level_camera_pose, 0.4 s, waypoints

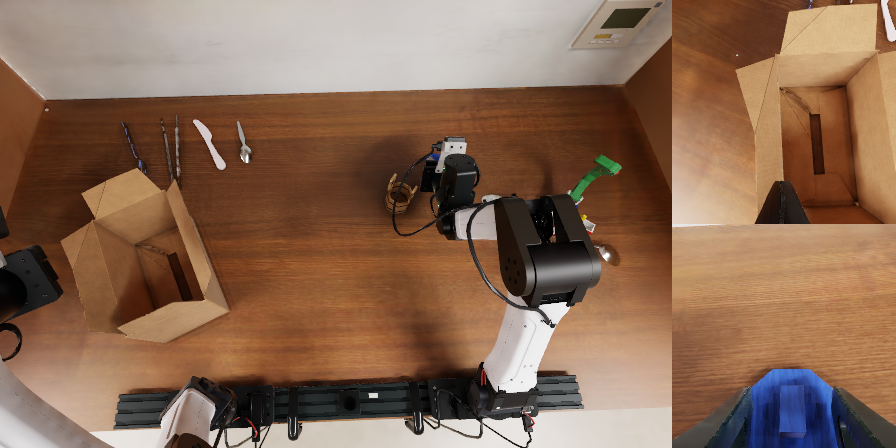R 252 764 465, 6 48 87, 100 -2 -6, 40. L -392 468 120, -24 82 52, 91 0 42, 0. Camera 793, 0 93 36, 100 0 0
R563691366506548587600498494040 L402617280476582552591500542000

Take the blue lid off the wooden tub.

R564683362503563577600500496040 L402617280478582552591498541000
